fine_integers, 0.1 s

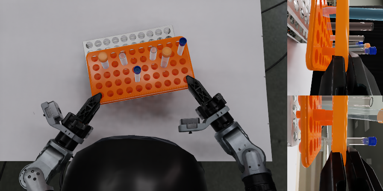R 262 -97 150, 80 60 -2, 1 2 100, 3. L 213 112 151, 85 -53 -2, 2 -2 100, 3. Camera 110 5 798, 17 1 -99, 4 -100 0
26222,-9692,15035,8347,16893,16404,271,21251,11208,15080,14482,7942,7839,265

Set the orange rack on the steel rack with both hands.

28833,-8451,15662,8123,16765,16770,0,23936,12408,15798,14162,7892,8074,0
